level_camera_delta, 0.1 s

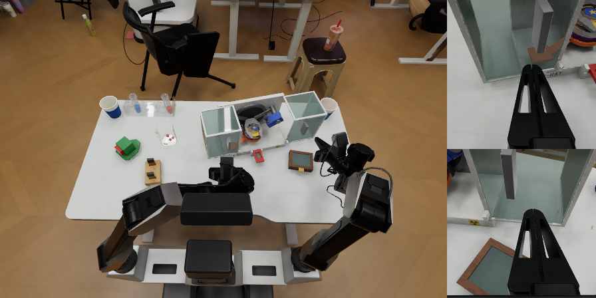R 364 759 489, -33 26 91, 94 1 34, 0. L 13 757 408, -1 27 96, 100 1 1, 0. Camera 896, 1 86 51, 100 -1 0

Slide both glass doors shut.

R494499524501500499500 L493499527500500500500
